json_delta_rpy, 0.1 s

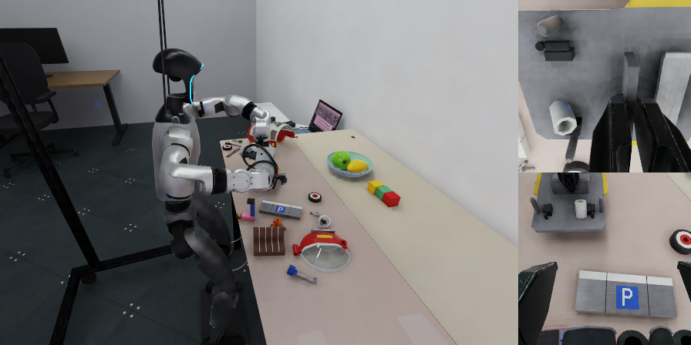R 258 -192 140, 40 74 -54, 90 -41 10, 81. L 287 -13 61, 5 -8 -100, 38 92 -5, 6. Camera 69 -845 587, 20 83 -53, 97 -23 0

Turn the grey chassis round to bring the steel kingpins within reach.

{"right": {"grip": 1.00}, "left": {"position": {"x": -2.6, "y": 4.0, "z": -3.5}, "rotation": {"roll": 0.6, "pitch": 0.6, "yaw": -3.3}, "grip": 0.00}}
